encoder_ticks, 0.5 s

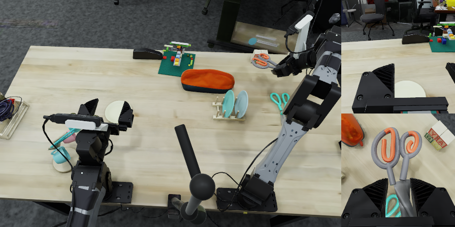R joints -29 132 129 -72 -38 -73, 497 -387 151, 47 44 -76, 74 -67 7, 37. L joints -1 0 2 -3 2 2, 263 239 184, 100 -4 -3, -4 -100 -4, 93. Camera -196 0 869, 53 3 -85, 6 -100 0
1719,3550,3516,1231,1615,1221,37,2037,2053,2066,2018,2069,2074,93

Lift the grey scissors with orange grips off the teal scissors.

1817,3459,3427,1246,1719,1329,0,2034,2072,2085,2010,2070,2070,93
